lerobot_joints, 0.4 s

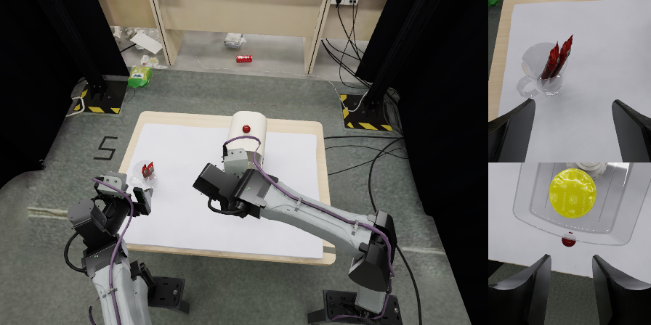R joints 67 112 107 -64 30 49, 225 60 190, 59 9 -80, 20 -98 4, 39. L joints 35 27 16 -4 39 9, 248 357 170, 97 -9 -21, -9 -100 1, 74. Camera -88 25 880, 54 3 -84, 7 -100 1
{"right_j1.pos": 67.1, "right_j2.pos": 111.6, "right_j3.pos": 107.1, "right_j4.pos": -64.4, "right_j5.pos": 30.4, "right_j6.pos": 48.7, "right_grip.pos": 45, "left_j1.pos": 34.9, "left_j2.pos": 27.2, "left_j3.pos": 15.8, "left_j4.pos": -4.0, "left_j5.pos": 38.7, "left_j6.pos": 9.4, "left_grip.pos": 85}

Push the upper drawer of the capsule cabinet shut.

{"right_j1.pos": 68.5, "right_j2.pos": 112.0, "right_j3.pos": 93.4, "right_j4.pos": -47.9, "right_j5.pos": 44.4, "right_j6.pos": 56.3, "right_grip.pos": 44, "left_j1.pos": 34.9, "left_j2.pos": 27.2, "left_j3.pos": 15.8, "left_j4.pos": -4.0, "left_j5.pos": 38.7, "left_j6.pos": 9.4, "left_grip.pos": 86}
